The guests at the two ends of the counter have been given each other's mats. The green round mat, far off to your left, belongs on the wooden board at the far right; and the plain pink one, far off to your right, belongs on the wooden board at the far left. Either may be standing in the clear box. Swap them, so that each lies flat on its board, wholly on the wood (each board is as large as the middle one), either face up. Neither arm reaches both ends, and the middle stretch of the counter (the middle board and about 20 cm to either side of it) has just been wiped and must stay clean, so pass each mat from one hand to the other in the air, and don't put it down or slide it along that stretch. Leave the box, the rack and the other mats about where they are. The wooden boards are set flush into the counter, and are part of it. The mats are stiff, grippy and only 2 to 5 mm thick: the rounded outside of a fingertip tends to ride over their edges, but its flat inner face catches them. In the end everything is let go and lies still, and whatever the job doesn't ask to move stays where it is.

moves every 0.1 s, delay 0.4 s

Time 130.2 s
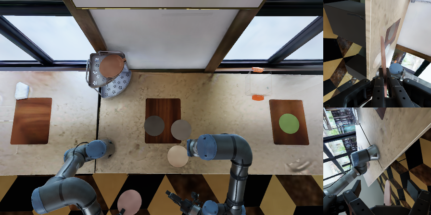C578 R513820186420540544521588458088 L436830156549542576493415552006

L345501535501504510495
L352499550502504509495
L363496561503504508495
L377494569504503508495
L394493571505503506495
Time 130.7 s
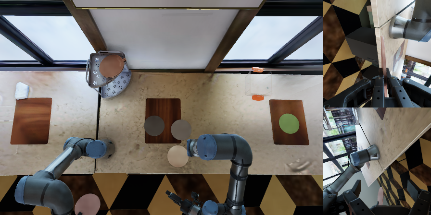C578 R513820186420540544521588458088 L365832156545553572511417554006

L412492569505502505495
L431493560504502503495
L450494548503501503495
L471497530
L488499513
